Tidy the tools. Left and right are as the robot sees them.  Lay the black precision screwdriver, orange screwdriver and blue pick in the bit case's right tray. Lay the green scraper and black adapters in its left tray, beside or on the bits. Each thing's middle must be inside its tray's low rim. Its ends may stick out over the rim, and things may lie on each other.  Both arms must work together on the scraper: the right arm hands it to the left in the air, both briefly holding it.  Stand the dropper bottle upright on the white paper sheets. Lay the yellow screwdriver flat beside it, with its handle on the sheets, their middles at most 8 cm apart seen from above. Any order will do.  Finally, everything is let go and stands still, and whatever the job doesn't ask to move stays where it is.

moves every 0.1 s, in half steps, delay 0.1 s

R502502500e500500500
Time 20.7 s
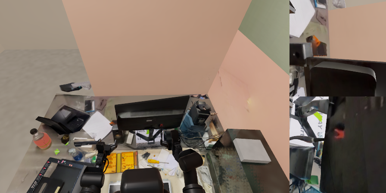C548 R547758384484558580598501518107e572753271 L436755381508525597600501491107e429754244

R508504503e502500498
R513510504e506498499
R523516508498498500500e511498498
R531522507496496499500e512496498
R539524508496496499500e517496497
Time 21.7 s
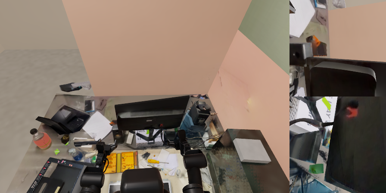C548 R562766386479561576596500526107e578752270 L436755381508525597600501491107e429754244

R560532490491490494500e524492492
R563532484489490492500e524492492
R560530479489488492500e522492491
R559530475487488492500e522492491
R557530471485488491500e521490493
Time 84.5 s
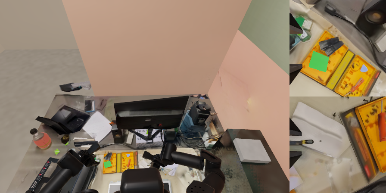C548 R517811348470595509533501594028e597720313 L414781348529593524564500423054e373715260

R501506496
R501506496
R501506496
R501506496
R501506496
R501506496
R501502496500500500488
R501496496500500500488
R502498498500500500475
R502500500500500498481
R502500502500500498492
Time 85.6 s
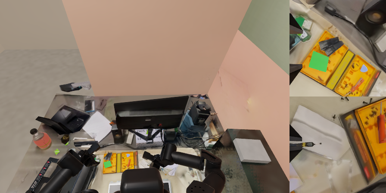C548 R517810347470595509533502594009e598720313 L414781348529593524564500423054e373715260

R502500502500500500492
R500500502500502500492
R502486500
R502472500
R499458504
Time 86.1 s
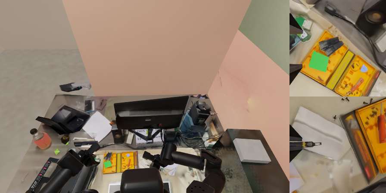C548 R517808346470595508534502594009e598719313 L414781348529593524564500423054e373715260

R499450506
R499460508
R499474508
R499488504
R499494504
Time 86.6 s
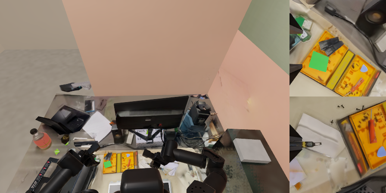C548 R517800347470595509534502594009e598717314 L414781348529593524564500423054e373715260

hold
hold
R483494505499510496492
R465490506495522493492
R438486508493532493492
R431486511494538489492
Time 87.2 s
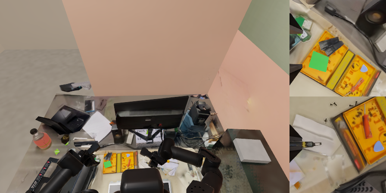C548 R511798348478597511547501588009e590721317 L414781348529593524564500423054e373715260

R419484509492542489492
R419484509490546488492e409512534
R417490513491548490492e422500532
R422494520497542491492
R418504517499542504492
